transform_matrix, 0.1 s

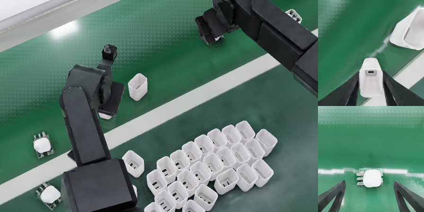R 635 -224 41, 37 2 -93, 3 -100 -1, 79. L 583 105 38, 18 -18 -97, -71 -70 0, 37. Camera 121 226 915, 40 -23 -89, -49 -87 0
right matrix: 0.928 0.034 0.372 0.635 0.029 -0.999 0.021 -0.224 0.372 -0.009 -0.928 0.041; gripper: 0.079
left matrix: 0.680 -0.710 0.182 0.583 -0.687 -0.704 -0.181 0.105 0.256 -0.002 -0.967 0.038; gripper: 0.037

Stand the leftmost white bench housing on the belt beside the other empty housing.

right matrix: 0.930 0.060 0.362 0.635 0.055 -0.998 0.025 -0.225 0.363 -0.003 -0.932 0.024
left matrix: 0.681 -0.710 0.181 0.583 -0.684 -0.705 -0.189 0.104 0.262 0.005 -0.965 0.043; gripper: 0.058
